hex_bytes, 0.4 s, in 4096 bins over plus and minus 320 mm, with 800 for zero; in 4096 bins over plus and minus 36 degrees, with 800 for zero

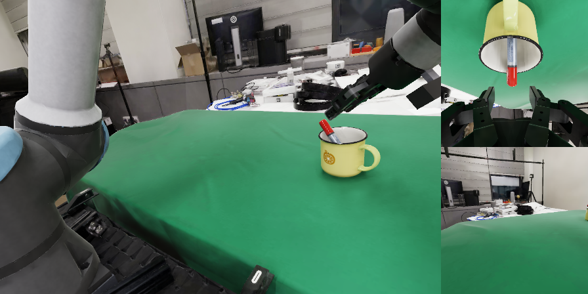R 226 169 495, -38 67 63, -85 0 -52, 48. Camera 314, -7 39 92, 99 17 0

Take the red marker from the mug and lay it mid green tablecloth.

8017FC86F7E095E7F36F8
